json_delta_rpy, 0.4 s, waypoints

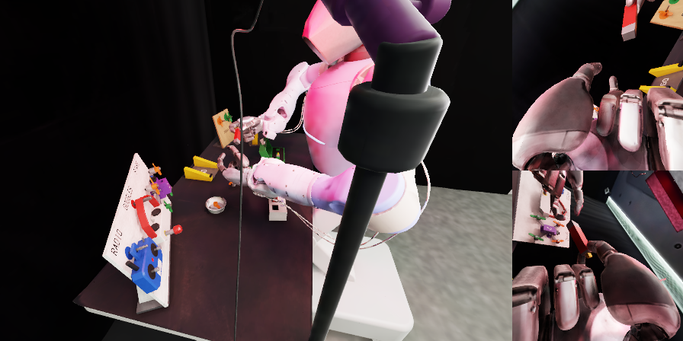R 428 9 238, 16 99 6, -90 12 42, 13, tips -47 -79 196, -45 -100 197, -28 -75 101, -8 -76 93, 11 -84 84. L 443 136 210, 46 -81 36, 57 -5 -82, 27, tips -48 77 195, -46 112 194, -28 79 96, -7 80 91, 13 87 82. Camera 236 816 597, 12 -82 -55, -99 -15 0

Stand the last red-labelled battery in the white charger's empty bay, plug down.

{"right": {"position": {"x": 15.5, "y": 15.4, "z": -0.6}, "rotation": {"roll": 6.7, "pitch": 7.2, "yaw": -5.6}, "grip": 0.06, "index": {"index_x": 0.0, "index_y": 0.1, "index_z": -0.1}, "middle": {"middle_x": 0.0, "middle_y": 0.1, "middle_z": 0.1}}, "left": {"position": {"x": 5.6, "y": -1.5, "z": 2.3}, "rotation": {"roll": -3.1, "pitch": 1.9, "yaw": 2.1}, "grip": 0.31, "thumb": {"thumb_x": 0.2, "thumb_y": 0.5, "thumb_z": -0.2}, "index": {"index_x": 0.2, "index_y": -0.7, "index_z": -0.2}}}
